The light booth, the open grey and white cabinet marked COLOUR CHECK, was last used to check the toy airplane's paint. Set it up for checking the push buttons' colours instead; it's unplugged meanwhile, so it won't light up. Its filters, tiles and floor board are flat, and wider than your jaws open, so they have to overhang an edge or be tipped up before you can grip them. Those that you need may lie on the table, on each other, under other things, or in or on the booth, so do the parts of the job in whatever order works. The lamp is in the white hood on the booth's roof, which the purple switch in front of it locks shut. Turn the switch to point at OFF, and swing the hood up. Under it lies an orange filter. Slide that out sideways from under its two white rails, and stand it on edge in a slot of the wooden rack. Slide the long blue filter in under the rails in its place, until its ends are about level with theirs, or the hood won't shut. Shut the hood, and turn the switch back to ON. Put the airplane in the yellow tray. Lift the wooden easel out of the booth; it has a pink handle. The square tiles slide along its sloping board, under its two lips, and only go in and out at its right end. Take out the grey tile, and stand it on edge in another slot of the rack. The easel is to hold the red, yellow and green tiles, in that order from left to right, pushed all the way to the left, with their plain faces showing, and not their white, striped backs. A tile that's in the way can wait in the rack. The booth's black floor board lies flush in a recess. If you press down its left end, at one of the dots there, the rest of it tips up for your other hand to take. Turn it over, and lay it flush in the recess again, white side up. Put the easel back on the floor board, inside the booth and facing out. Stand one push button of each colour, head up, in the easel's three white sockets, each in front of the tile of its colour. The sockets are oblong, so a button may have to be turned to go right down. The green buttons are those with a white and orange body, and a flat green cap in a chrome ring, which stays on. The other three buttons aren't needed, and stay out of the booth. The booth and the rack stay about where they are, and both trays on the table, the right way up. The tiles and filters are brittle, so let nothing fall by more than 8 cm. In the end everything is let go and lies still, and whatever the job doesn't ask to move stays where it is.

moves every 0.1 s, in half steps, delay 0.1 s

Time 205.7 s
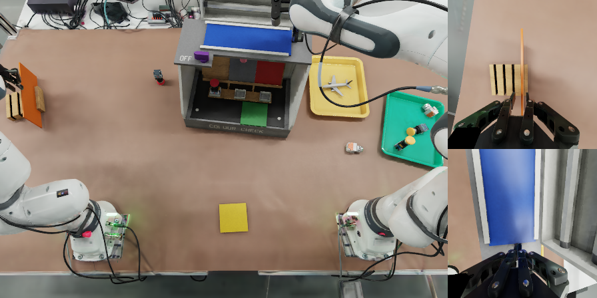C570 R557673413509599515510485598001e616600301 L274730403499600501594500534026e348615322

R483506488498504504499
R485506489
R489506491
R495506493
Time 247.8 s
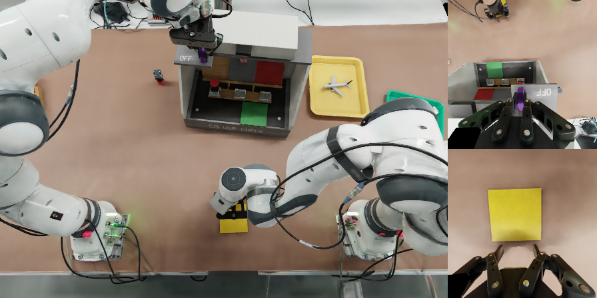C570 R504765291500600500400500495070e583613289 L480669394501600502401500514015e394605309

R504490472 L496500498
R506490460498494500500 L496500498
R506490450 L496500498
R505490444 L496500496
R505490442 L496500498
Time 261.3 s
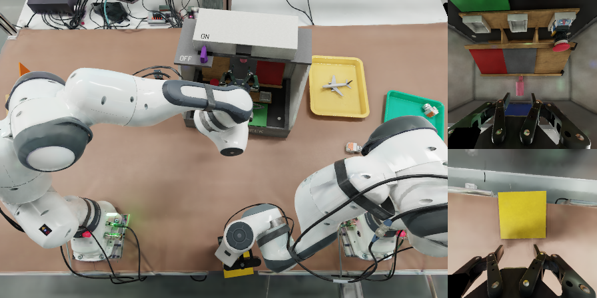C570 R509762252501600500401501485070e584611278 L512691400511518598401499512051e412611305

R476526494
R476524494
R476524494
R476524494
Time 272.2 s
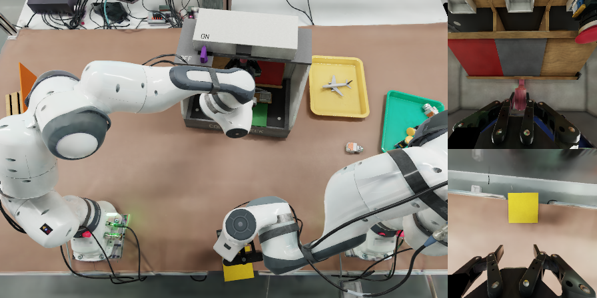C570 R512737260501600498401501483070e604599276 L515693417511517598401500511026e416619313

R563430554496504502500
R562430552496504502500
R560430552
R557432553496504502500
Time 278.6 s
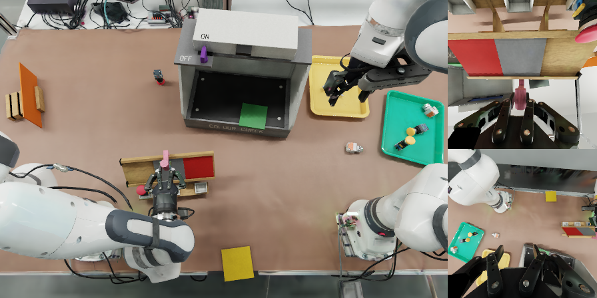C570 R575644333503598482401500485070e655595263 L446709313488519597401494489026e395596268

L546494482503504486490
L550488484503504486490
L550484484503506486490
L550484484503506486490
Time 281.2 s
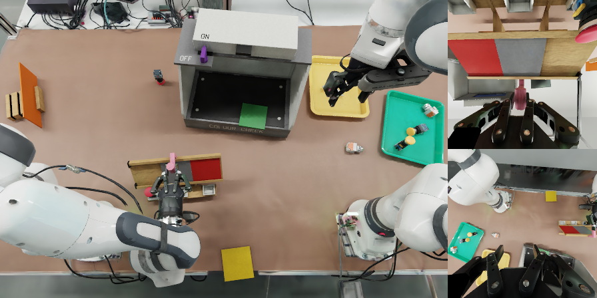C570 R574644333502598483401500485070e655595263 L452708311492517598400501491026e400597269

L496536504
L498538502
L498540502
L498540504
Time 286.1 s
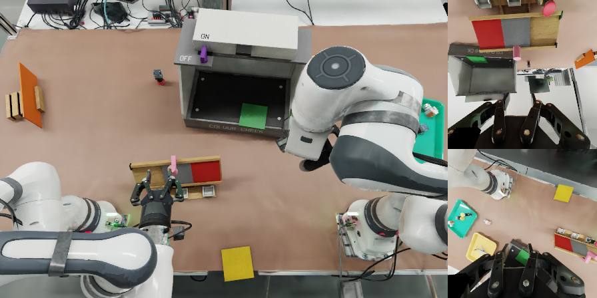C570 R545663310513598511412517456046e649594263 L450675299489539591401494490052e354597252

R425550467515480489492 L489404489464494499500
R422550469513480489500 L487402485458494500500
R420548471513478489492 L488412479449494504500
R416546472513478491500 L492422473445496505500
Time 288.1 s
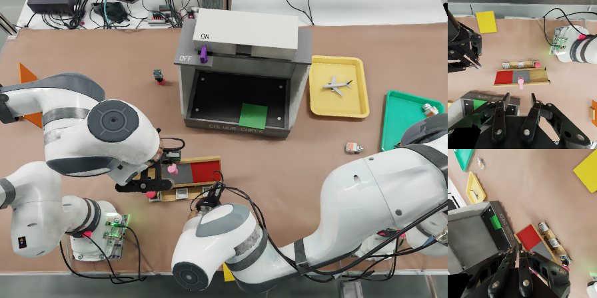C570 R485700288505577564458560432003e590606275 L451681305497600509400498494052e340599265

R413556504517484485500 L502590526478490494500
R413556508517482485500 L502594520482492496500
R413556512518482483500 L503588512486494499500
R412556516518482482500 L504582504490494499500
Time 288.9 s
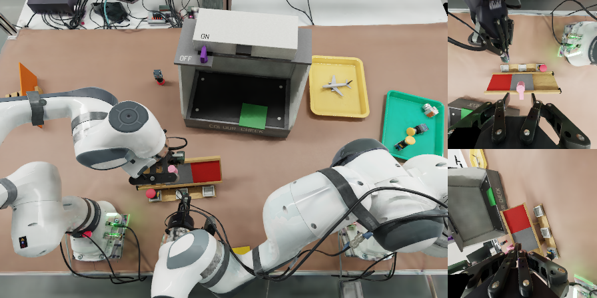C570 R462715286493564577477574436000e571625272 L451698308500600502400500493052e344597267

R415556531522482482500 L504502502494494499500
R415556533522482482500 L504502502494494499500
R415558535522482484500 L504502504494496499500
R414558537522482484500 L504502504
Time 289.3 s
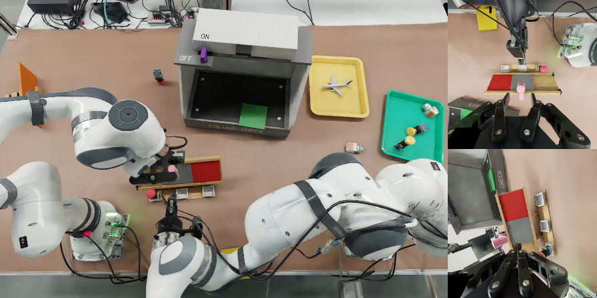C570 R448723288485555582490582444000e562638268 L451699308500600500400501491052e344597267

R412558538520480484500 L504502504
R416556539519482486500 L504500502
R435544536513488487500 L504498500
R452542544511492489500 L504496500
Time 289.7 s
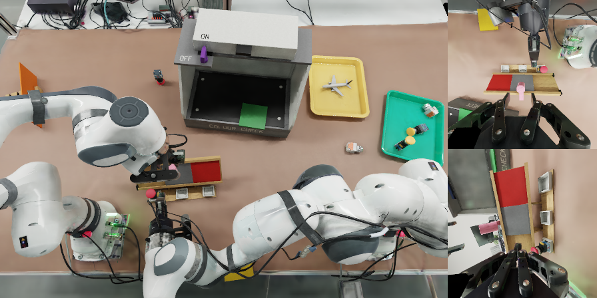C570 R438729290479549585498586449000e558648266 L451699309500600499400500490052e345597268

R465536549507496491500
R475532554507498493500
R481528553505500492500
R488526549505500492500 L496500498
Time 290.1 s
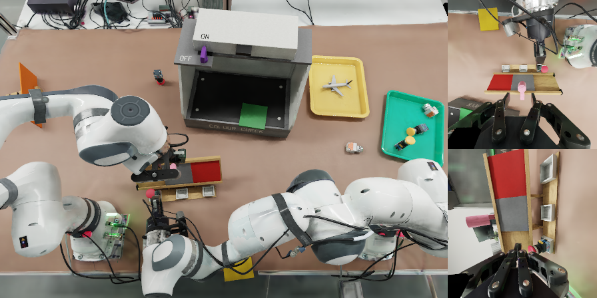C570 R434734293477547585500588452000e556655265 L452699309501600500400500491052e345597268

R492524547503500492500 L496500498
R494524546503500492500 L496500498
R496522546503502492500 L496500498
R496522548501502492500 L496500498
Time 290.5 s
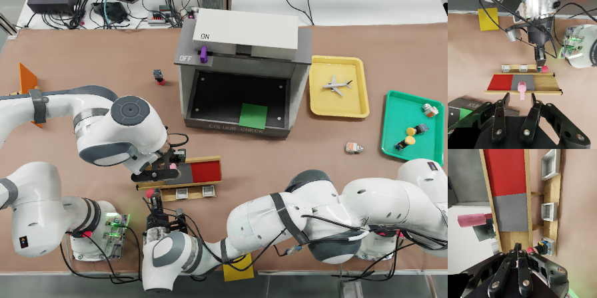C570 R433735295477547585500588452000e556657266 L452699309501600500400500491052e345597268

R496524548501502492500 L496500498
R496522546501502494500 L496500498
R496518542503502494500
R499514536503502494500
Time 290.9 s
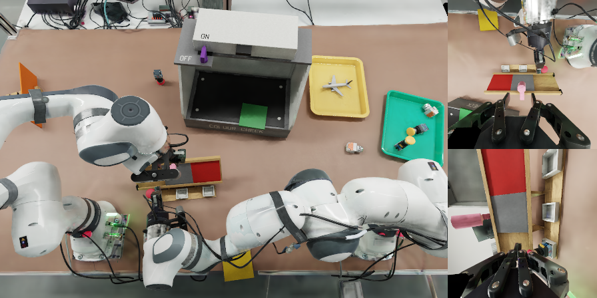C570 R433737297477547585500588452000e556658267 L452699309500600499400500491052e345597268

R499512532503502494500
R499512532501502494500
R499512532501502494500
R500512528501502494500
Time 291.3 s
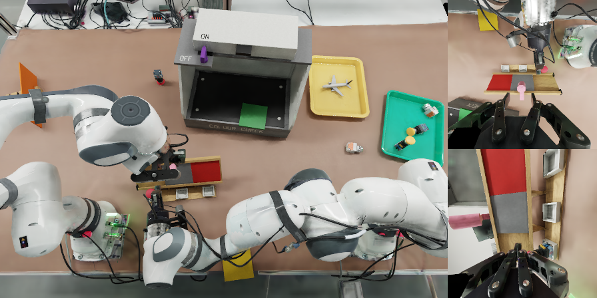C570 R433737299478547586501588453000e555659267 L452699309500600499400500491052e345597268

R498508520
R499506508
R498502500
R501498494
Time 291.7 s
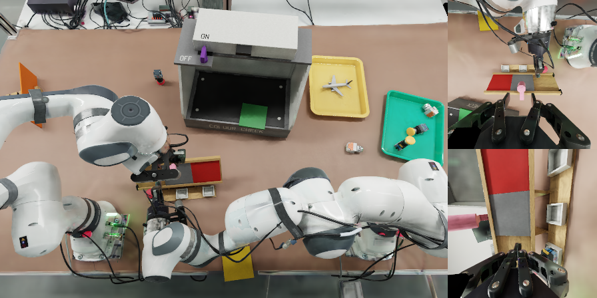C570 R433739302479547586502588453000e555660268 L452699309500600499400500491052e345597268

R501498494
R503498494
R503498494
R502498496
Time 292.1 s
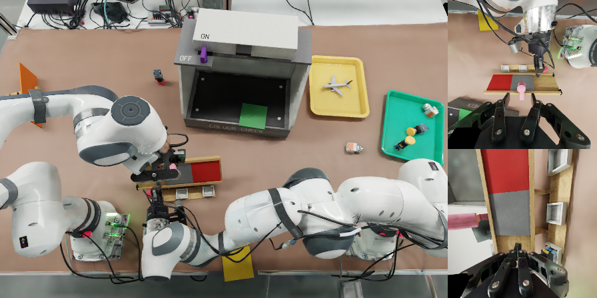C570 R433739301479547586502588453000e555661268 L452699309500600499400500491052e345597268

R502498498
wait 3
L498520498
L498540498502500500500
L500556500
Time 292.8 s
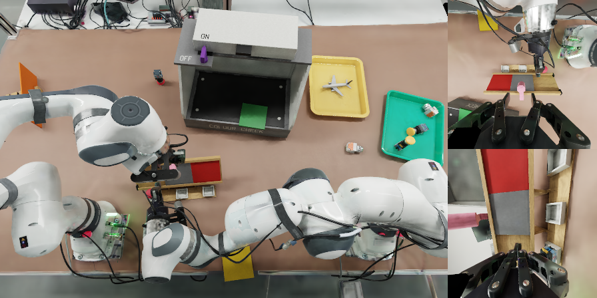C570 R432738301479547586502588453000e555661268 L451700308500600499400499491052e345597268

L504560502
L508554505
L509548509
L511542511
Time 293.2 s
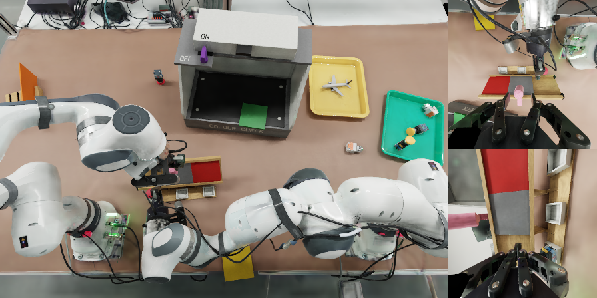C570 R432738301479547586502588453000e555661268 L450707307500600499400500491052e346596268

L511538513
L511530515
L511530515
L511530515
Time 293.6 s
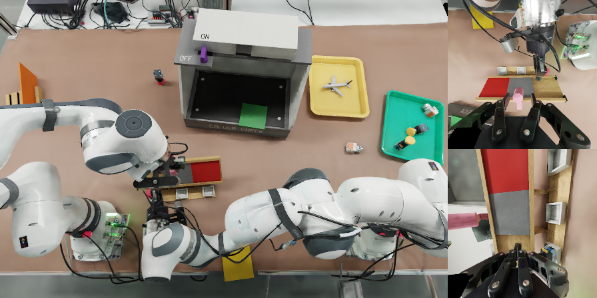C570 R432738301479547586502588453000e555661268 L450710307500600499400500491052e347596268

L511532515
L509534515
L509528515
L509522515
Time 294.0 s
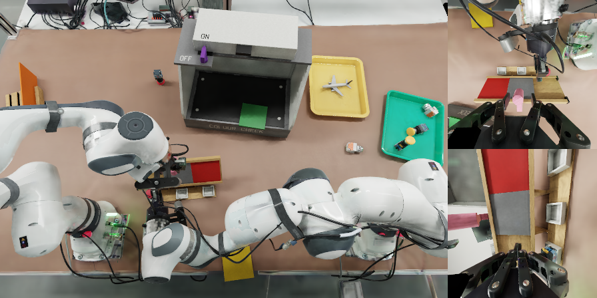C570 R433738301479547586502588453000e555661268 L450712307500600499400500491052e349595269

L509516515
L509514515
L509514515
L507514515
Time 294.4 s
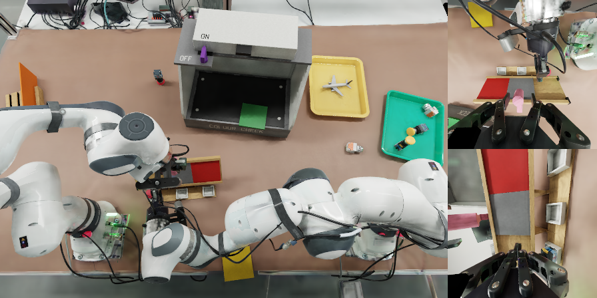C570 R433738301479547586502588453000e555660268 L451713307501600499400501491052e350595269

L505510512
L503506510
L501498508
L501494508
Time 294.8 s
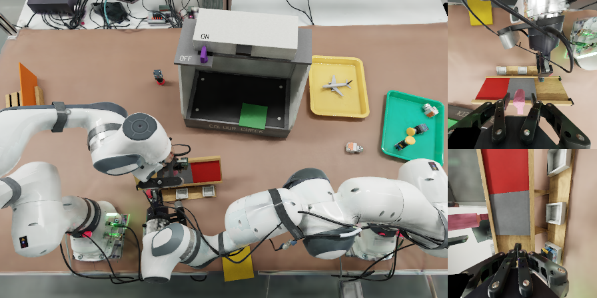C570 R433738301479547586502588453000e555660268 L451715308500600499400500491052e352595270

L501492506
L500494504
L498496502
L496498500
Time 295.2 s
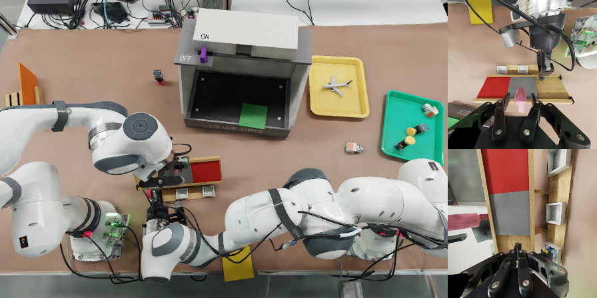C570 R433738301479547586502588453000e555660268 L452714309501600500400501491052e352594270

L496498500
L496498500
L496498500
L496498500
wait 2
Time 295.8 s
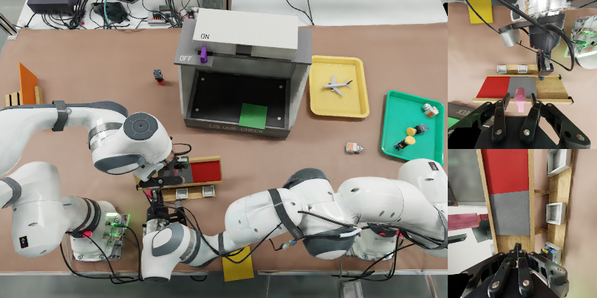C570 R433738301479547586502588453000e555660268 L451714309500600500400500491052e352594270

hold
hold
L500500498500500500460
L500500498500500500460
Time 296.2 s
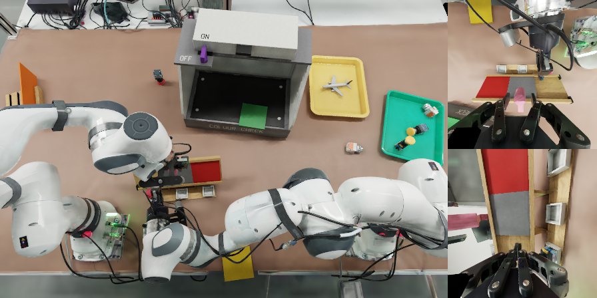C570 R433738301479547586502588453000e555660268 L451714309500600500400500490051e352594270

L500500498500500500460
L500500498500500500464
L498500498500500500474
L498500498500500500474
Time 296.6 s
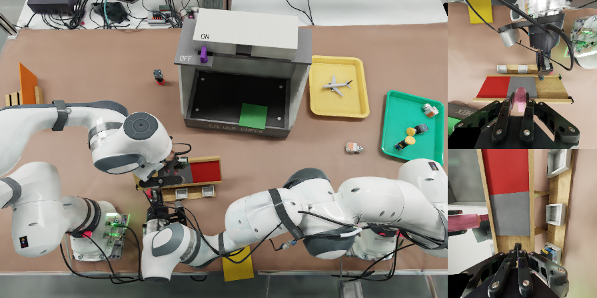C570 R433738301479547586502588453000e555660268 L451714309500600500400500490026e352594270

L498500498500500500474
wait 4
L498504498
L498508498
L498512498
L498516498
L498520498
L498524498
L498524498
L498524498
L498524498
L498524498
L498524498
L498524498
L498524498
L498524498
L498524498
L498524498
L498524498
L498524498
L498524498
R497506506 L498524498
R495514512 L498524498
R495518516 L498524498
R492524517 L498524498
R491524513 L498524498
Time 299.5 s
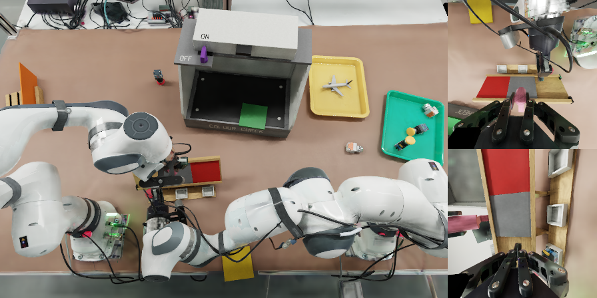C570 R433739303480547586502588453000e555660269 L451714309500600500400500490026e352594270

R489524511 L498524498
R487522509 L498524498
R487520509 L498524498
R487520511 L498524498
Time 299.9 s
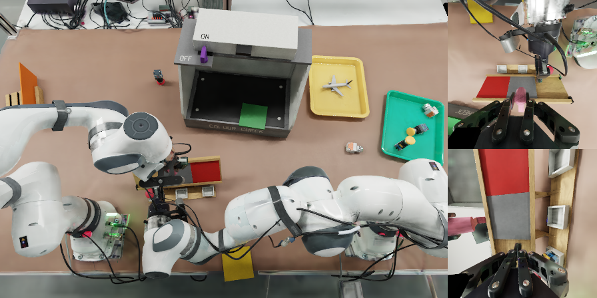C570 R434741304481547586503588452000e555661269 L451714309500600500400500490026e352594270

R489520511 L498524498
R489520513 L498524498
R489516509 L498524498
R487514507 L498524498
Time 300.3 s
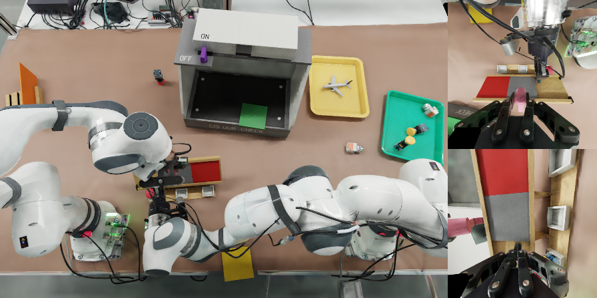C570 R434742305481548586503588452000e555661270 L451714309500600500400500490026e352594270

R488512505 L498524498
R488512503 L498524498
R488510503 L498524498
R488510503 L498524498
R488508503 L498524498
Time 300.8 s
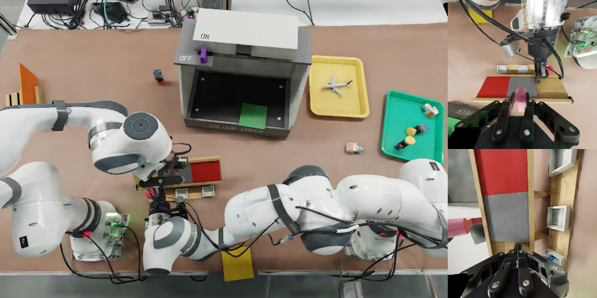C570 R434743306480548585503587451000e555662270 L451714309500600500400500490026e352594270

R490504503 L498524498
R490502501 L498524498
R490500503 L498524498
R492500503 L498524498
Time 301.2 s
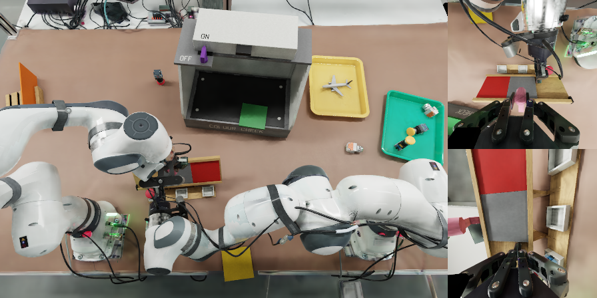C570 R433743306479548586503588452000e554662270 L451714309500600500400500490026e352594270

R494500503 L498524498
R498500504 L498524498
L498524498
L498524498
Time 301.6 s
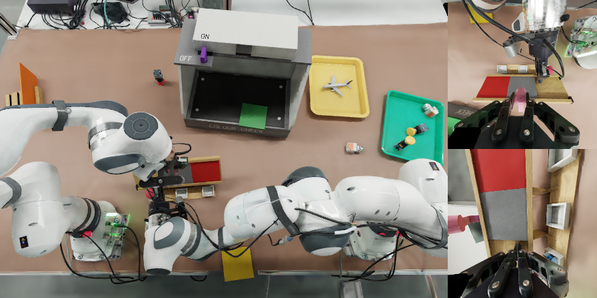C570 R432743305479547586503588452000e554663270 L451714309500600500400500490026e352594270

L498524498
L498524498
L498524498
L498524498
L498524498
L498524498
L498524498
R508500503 L498524498
R514500503 L498524498
R522498504 L498524498
R530498503 L498524498
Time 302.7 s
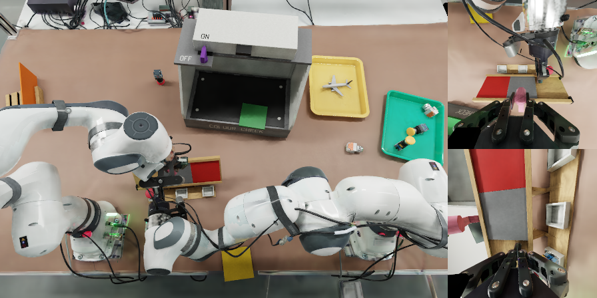C570 R432743305479547586502588453000e554663270 L451714309500600500400500490026e352594270

R542498504 L498524498
R552498505 L498524498
R564498506 L498524498
R572498506499500494500 L498524498
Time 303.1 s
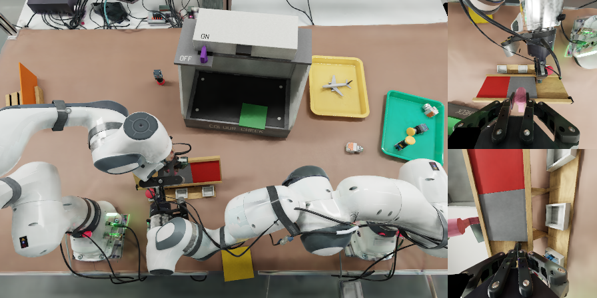C570 R434743306477545586500589454000e555659270 L451714309500600500400500490026e352594270

R576498507497500494500 L498524498
R578498507497502494500 L498524498
R572498506497502494500 L498524496
R568498506497502494500 L498524496
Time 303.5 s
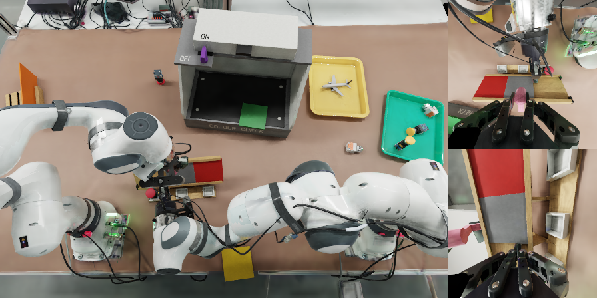C570 R439743306477545586501589454000e556654271 L452714309500600501400500490026e352594270

R564498504497502494500 L496524496
R562498504497502494500 L496524496
R558498503496502496500 L496524496
R558498503496502496500 L496524496
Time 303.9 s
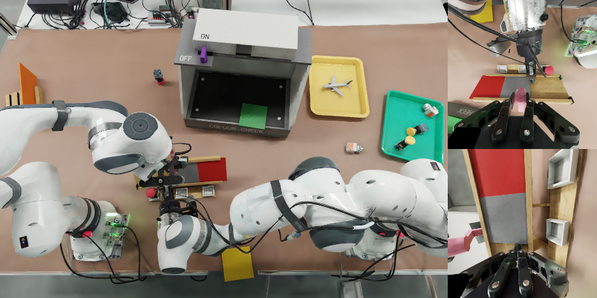C570 R442743307477545586501589454000e557650272 L452714309501600501400501490026e352594270

R558498503496502496500 L496524496
R556498503499502494500 L496524496
R552498503499502494500 L496524496
R548498502497502494500 L496524496
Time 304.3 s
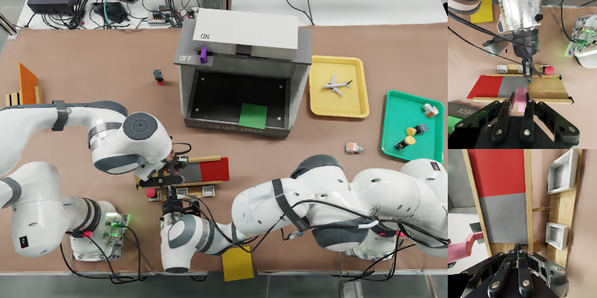C570 R444743307477545586501589454000e558648273 L452714309501600501400501490026e352594270

R544498502496504496500 L496524496
R542498502496504496500 L496524496
R540498502496504496500 L496524496
R540498502497504494500 L496524496
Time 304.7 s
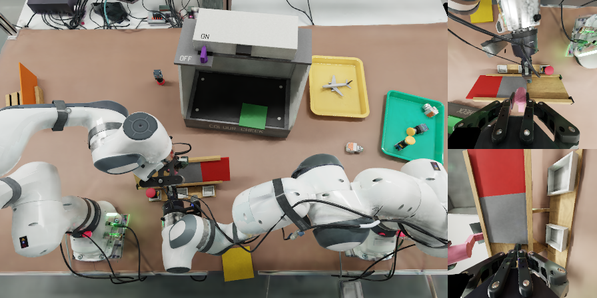C570 R444743307477545586501589454000e558647273 L452714309501600501400501490026e352594270

R540498502497502494500 L496524496
R538500499497502494500 L497524494
R534504497497502494500 L497524494
R529508493499502494500 L497524494
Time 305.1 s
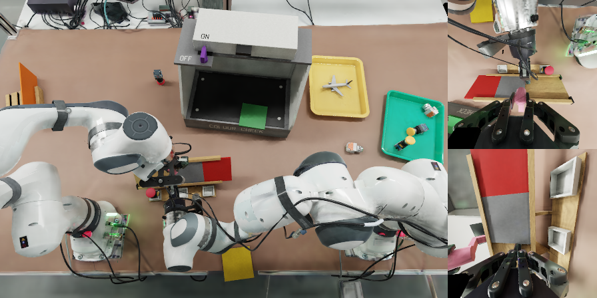C570 R447742308478546586501588453000e559645274 L452714309501600501400501490026e352594270

R519510490 L495524493
R511512487 L495524493
R507510489 L495524493
R503508490 L495524493
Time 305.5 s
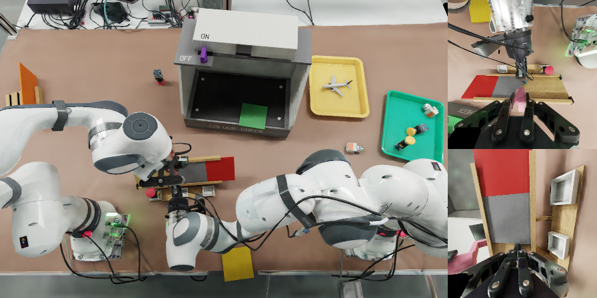C570 R449742308479547586503588453000e560643274 L452714309501600501400501490026e352594270

R501504492 L495524493
R497500494 L495524493
R494498495 L495524493
R494498497 L495524493
